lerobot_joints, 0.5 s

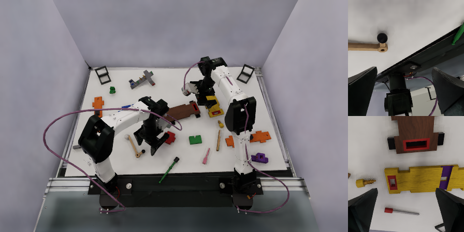R joints 19 131 128 -86 -13 -87, 421 -162 119, -3 23 -97, 96 26 3, 93. L joints -41 101 75 -75 9 2, 163 133 89, -25 1 -97, -64 -75 16, 89. Camera -184 -1 961, 51 1 -86, 0 -100 -1
{"right_j1.pos": 18.9, "right_j2.pos": 130.5, "right_j3.pos": 128.0, "right_j4.pos": -85.5, "right_j5.pos": -12.7, "right_j6.pos": -86.7, "right_grip.pos": 99, "left_j1.pos": -40.6, "left_j2.pos": 101.4, "left_j3.pos": 75.2, "left_j4.pos": -75.2, "left_j5.pos": 9.3, "left_j6.pos": 2.1, "left_grip.pos": 94}

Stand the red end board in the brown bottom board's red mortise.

{"right_j1.pos": 19.2, "right_j2.pos": 129.3, "right_j3.pos": 125.7, "right_j4.pos": -86.8, "right_j5.pos": -14.8, "right_j6.pos": -89.6, "right_grip.pos": 100, "left_j1.pos": -46.6, "left_j2.pos": 108.8, "left_j3.pos": 85.2, "left_j4.pos": -79.6, "left_j5.pos": 1.5, "left_j6.pos": 20.3, "left_grip.pos": 94}
